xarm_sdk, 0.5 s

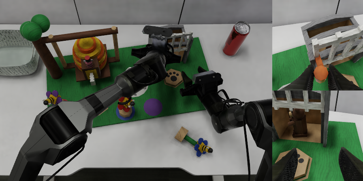R 437 -193 75, 89 32 -32, 34 -94 0, 54. L 466 -68 166, 68 -12 -72, -17 -99 0, 17. Camera -1 -8 889, 41 1 -91, 2 -100 0
right.set_servo_cartesian([437.2, -193.3, 75.2, -179.7, -71.5, 19.3])
right.set_gripper_position(456)
left.set_servo_cartesian([465.5, -68.3, 166.5, 179.6, -44.0, -9.4])
left.set_gripper_position(143)

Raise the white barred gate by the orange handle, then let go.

right.set_servo_cartesian([430.0, -197.8, 79.0, -179.5, -72.1, 19.7])
right.set_gripper_position(461)
left.set_servo_cartesian([466.3, -69.3, 93.0, 179.7, -44.1, -9.5])
left.set_gripper_position(0)
